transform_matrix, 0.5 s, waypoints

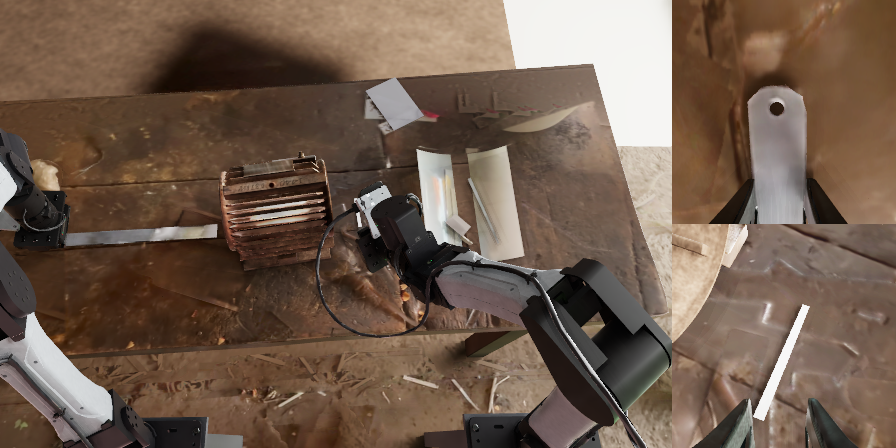R 353 -63 34, 61 33 -72, 50 -86 3, 28. L 347 500 14, -1 13 -99, 100 5 -1, 24. Camera 5 9 872, 39 -1 -92, -1 -100 1
right matrix: 0.615 0.504 0.606 0.353 0.382 -0.863 0.330 -0.063 0.689 0.028 -0.724 0.034; gripper: 0.028
left matrix: -0.047 0.999 -0.012 0.347 0.991 0.048 0.128 0.500 0.128 -0.006 -0.992 0.014; gripper: 0.024

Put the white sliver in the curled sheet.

right matrix: 0.617 0.504 0.604 0.353 0.378 -0.863 0.334 -0.063 0.690 0.022 -0.723 0.033; gripper: 0.027
left matrix: -0.020 1.000 0.013 0.350 0.997 0.019 0.074 0.500 0.074 0.014 -0.997 0.014; gripper: 0.000
